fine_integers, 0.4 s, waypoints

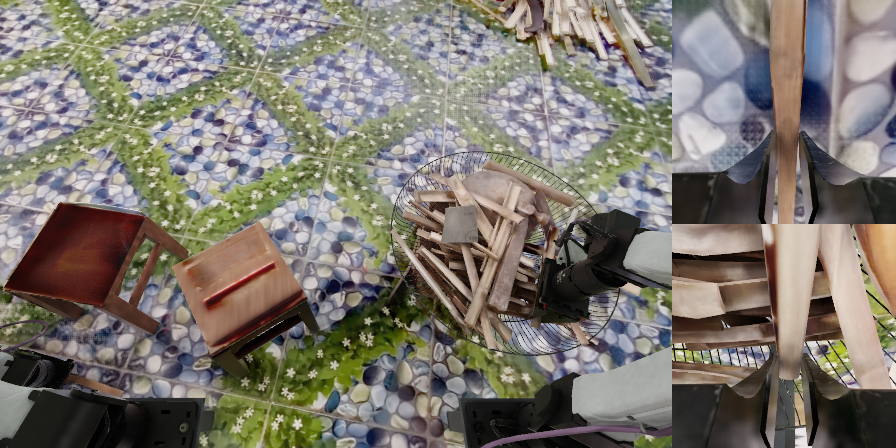R 192 -409 306, 7 -3 -100, -39 -92 0, 18. L 95 661 30, 9 36 -93, 97 -26 -1, 17. Camera 23 4 986, 47 -1 -88, 0 -100 2
19197,-40939,30613,30656,-6213,1137,1801,9507,66125,2987,-22815,-17455,-4318,1730

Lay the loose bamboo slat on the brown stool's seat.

19193,-40937,30609,30656,-6215,1135,0,9606,66570,5678,-22754,-17410,-4423,0
